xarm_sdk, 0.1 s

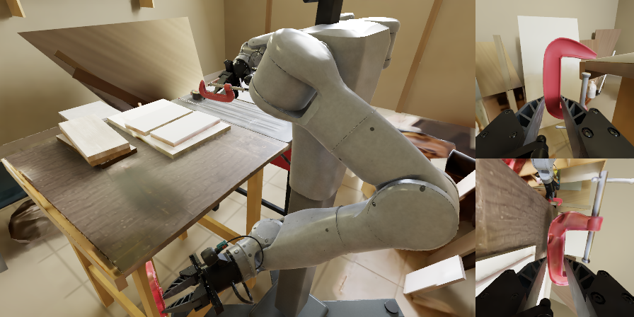R 359 37 175, -13 93 -33, -10 32 94, 24. L 40 496 -53, 30 95 -11, 95 -31 -10, 24. Camera -249 600 475, 56 -61 -55, -74 -68 0
right.set_servo_cartesian([359.5, 36.8, 174.8, 109.4, 3.2, -171.2])
right.set_gripper_position(249)
left.set_servo_cartesian([40.1, 495.5, -53.3, -138.2, -81.4, 30.4])
left.set_gripper_position(249)

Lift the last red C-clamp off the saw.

right.set_servo_cartesian([359.6, 37.1, 175.7, 109.3, 3.2, -171.2])
right.set_gripper_position(0)
left.set_servo_cartesian([42.9, 493.7, -54.8, -137.2, -82.2, 30.3])
left.set_gripper_position(0)
